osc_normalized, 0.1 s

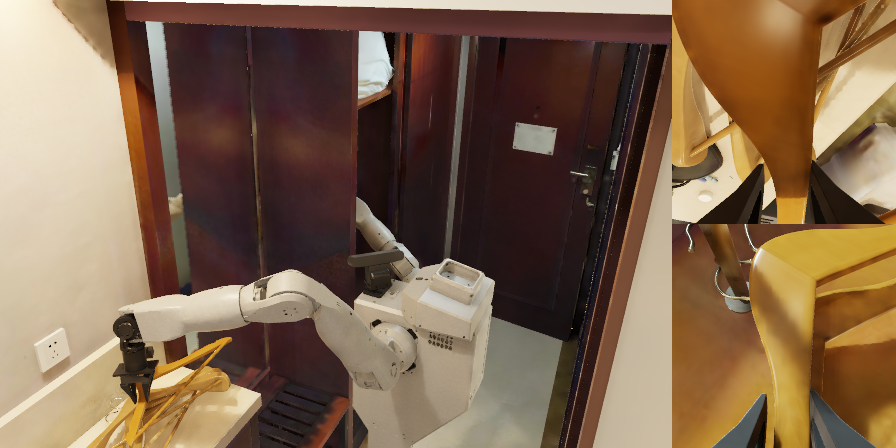R 747 -822 323, 78 -51 35, 0 -57 -82, 26. L 481 645 170, -15 13 -98, -83 -55 5, 28. Base. Head -43 18. Camera -534 1448 1196, 43 -81 -40, -88 -47 0

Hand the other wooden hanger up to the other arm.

[0.000, 0.000, -0.003, 0.000, 0.000, 0.000, 1.00, 0.000, 0.000, 0.000, 0.000, 0.000, 0.000, 1.00, 0.000, 0.000, 0.000, 0.000, 0.000]
